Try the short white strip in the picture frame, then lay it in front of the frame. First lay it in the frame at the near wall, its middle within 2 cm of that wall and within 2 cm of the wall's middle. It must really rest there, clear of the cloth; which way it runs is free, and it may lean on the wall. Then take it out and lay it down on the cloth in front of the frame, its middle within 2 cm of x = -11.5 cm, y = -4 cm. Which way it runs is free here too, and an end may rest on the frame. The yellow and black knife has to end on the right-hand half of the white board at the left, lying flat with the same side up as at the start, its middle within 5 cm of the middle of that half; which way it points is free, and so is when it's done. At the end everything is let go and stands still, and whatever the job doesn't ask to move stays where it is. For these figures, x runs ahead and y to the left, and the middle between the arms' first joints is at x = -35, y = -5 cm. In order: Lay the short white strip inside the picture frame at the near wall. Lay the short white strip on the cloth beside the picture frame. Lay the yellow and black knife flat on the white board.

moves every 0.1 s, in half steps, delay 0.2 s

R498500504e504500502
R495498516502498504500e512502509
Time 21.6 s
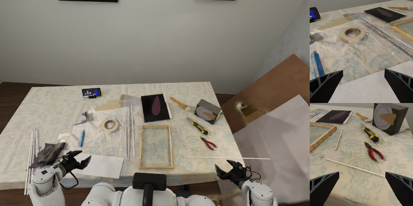C549 R606737335474556579595500531080e591706214 L400737350534557574591501458081e410740243

R486494533504496508500e527502521
R482492549504496510500e540502530
R473492563503496512500e550502544
R466492574503494516500e559502555
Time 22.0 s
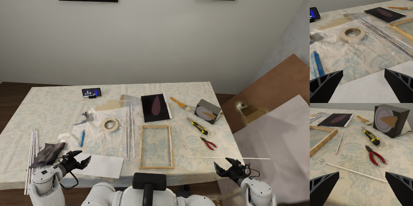C549 R604736340471554579595503532080e595706217 L400737350534557574591501458081e410740243

R456494580501492516500e563500565
R450498585497492516500e566496577
R440500587495490516500e564490589
R434508587491490514500e563484599
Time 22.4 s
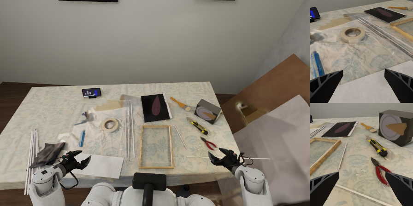C549 R597734356463549579593513535080e606706228 L400737350534557574591501458081e410740243

R428514586485492511500e556478609
R422520580480492507500e548470618
R417526572478490503500e538464622
R419534564476490497500e526458625
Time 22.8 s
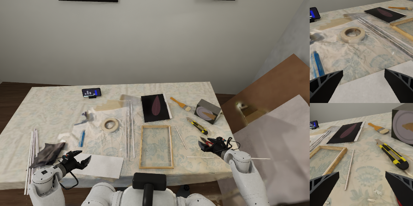C549 R583736374454551573589526538080e618702249 L400737350534557574591501458081e410740243

R423538554474492491500e514452623
R426544544471492485500e500448622
R434544535473494481500e490444617
R449544527475496477500e477438607
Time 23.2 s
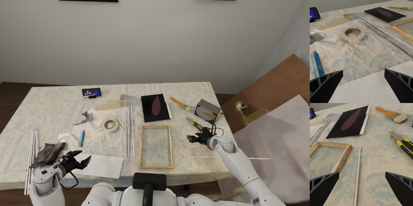C549 R568743386453565560588531537080e623693273 L400737350534557574591501458081e410740243

R459542518477496473500e469440598
R471538513479496471500e462442588
R478532509481498471500e458444578
R490524506485498471500e455450566
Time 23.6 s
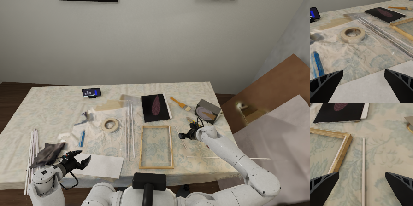C549 R558752391464581545592522533080e618682295 L400737350534557574591501458081e410740243

R494518504489498473500e457456554
R500514504491500476500e460462544
R502510504493500480500e466470536
R504504504495500484500e473478525
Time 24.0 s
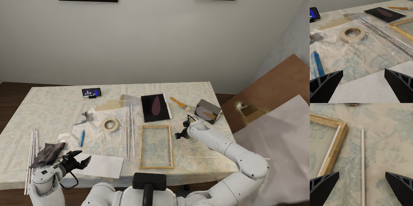C549 R555757392480591536594508532080e610672308 L400737350534557574591501458081e410740243

R502502502496500490500e483486515
Re492494506
hold
hold
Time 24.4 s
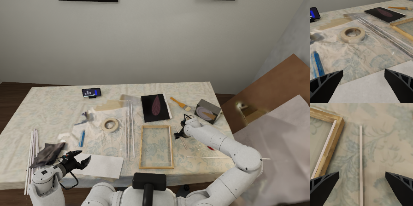C549 R556758393489594532595500532080e605668313 L400737350534557574591501458081e410740243

hold
hold
R496506504500500500460
R492512508500498500460
R492516508500498500460
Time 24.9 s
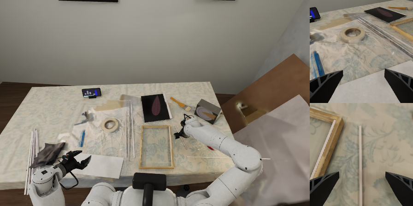C549 R556758393489594532595500532073e605668313 L400737350534557574591501458081e410740243

R494514506502498500473
R494514502502500502486
R496516500e490492506
R498518498e488490509
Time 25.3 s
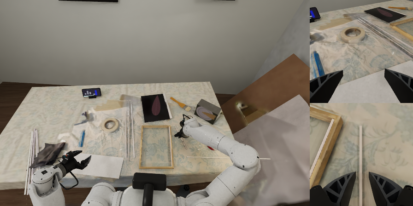C549 R555761394489594533595499532022e603669315 L400737350534557574591501458081e410740243

R500518500
R500512500
R500510500
R498508500
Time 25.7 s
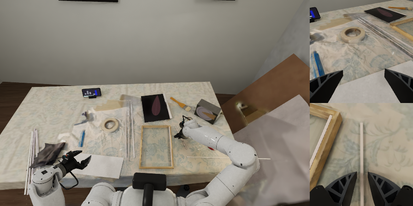C549 R555765394489594533595500532020e602668316 L400737350534557574591501458081e410740243

R498508500
R498506500500498500480
R500506498498498500480
R498506494498500500494
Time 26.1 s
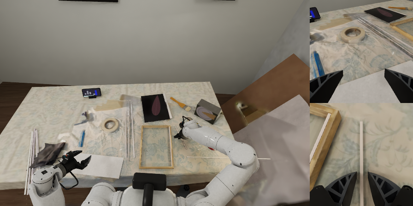C549 R555766395489594533595500532013e602668317 L400737350534557574591501458081e410740243

R498504494
R498504494
R498506494
R498480494
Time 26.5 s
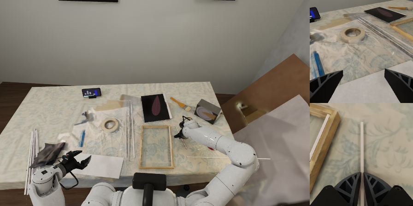C549 R555766395489594533595499532004e602668317 L400737350534557574591501458081e410740243

R498452494
R483436485
R468436466e497456472
R475464473e495468482
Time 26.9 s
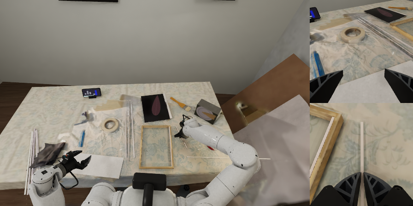C549 R554760393490594532595499532004e602666315 L400737350534557574591501458081e410740243

R494490494
hold
hold
hold
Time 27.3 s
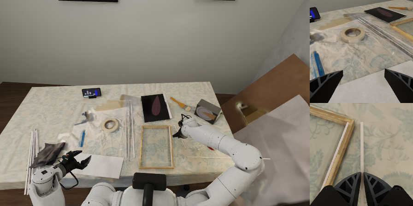C549 R551754390489594533595500532004e602661312 L400737350534557574591501458081e410740243

R490498498500496500497e498498500
R466496494504484500497e492492502
R431490485508466502497e484482505
R404486469510452502497e474472507
R391490449510440500497e468468508
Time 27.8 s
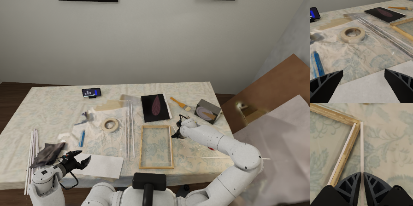C549 R546753389486593533591499541004e600660313 L400737350534557574591501458081e410740243

R386498424506432498497e462464510
R393504399502426494497e458462508
R410512380498424490497e456464506
R432518371493426488497e456466504
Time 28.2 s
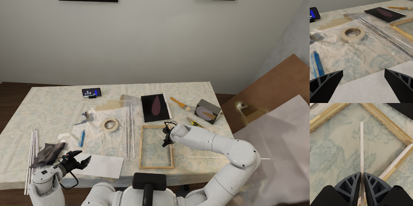C549 R523752376472591529564495577004e594653314 L400737350534557574591501458081e410740243

R458520372489432489497e460468502
R480520387489442489497e466474500
R498518414491458488497e474480499
R503510448496476492497e484488499
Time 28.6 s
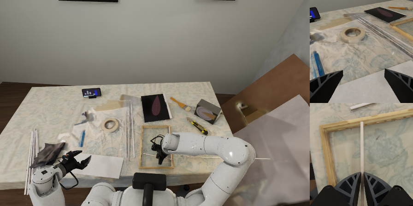C549 R511756351469595508516497599004e586647315 L400737350534557574591501458081e410740243

R503502480498490496497e494494498
R500500494
hold
hold
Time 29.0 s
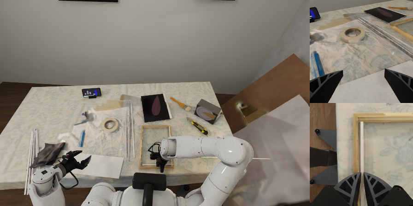C549 R511758341473596500501500600004e582645315 L400737350534557574591501458081e410740243

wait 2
R500502502
R498504504
R498506504
R498506504
R498506504
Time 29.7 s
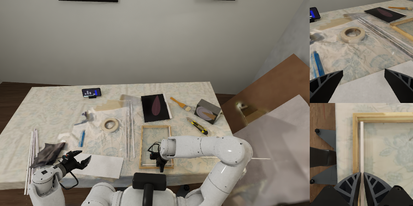C549 R511758341473596500501500600004e582645316 L400737350534557574591501458081e410740243

R498506504
R500504504
R500506502
R500508500
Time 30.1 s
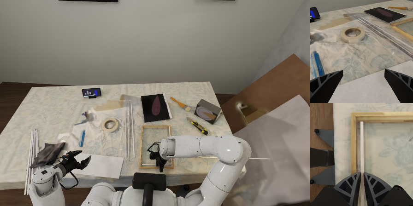C549 R510759342473596500500500600004e581645317 L400737350534557574591501458081e410740243

R500508500
R502508500
R502508500
R502508500
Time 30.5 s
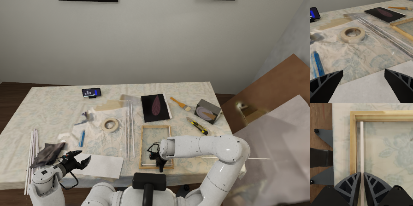C549 R510761342473596500500500600004e581646318 L400737350534557574591501458081e410740243

R500508500
R500508500
R500508500
R502508500
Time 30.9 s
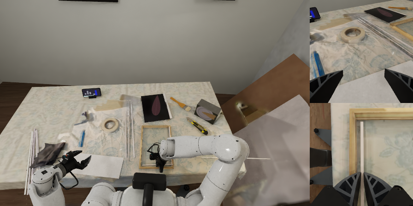C549 R510762342473596500500500600004e581647319 L400737350534557574591501458081e410740243

R500500500
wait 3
R502498500500500500514
R502498500500500500508
hold
